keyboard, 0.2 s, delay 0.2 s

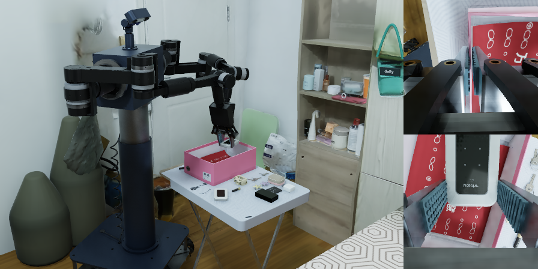R 113 719 1848, 17 95 25, 84 -1 -54, 53. L 93 776 2012, -12 99 -11, 67 0 -74, 3. Camera 869, 0 34 94, 100 0 0

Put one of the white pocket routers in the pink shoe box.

R> a7 f15 w8 x41 L> x3
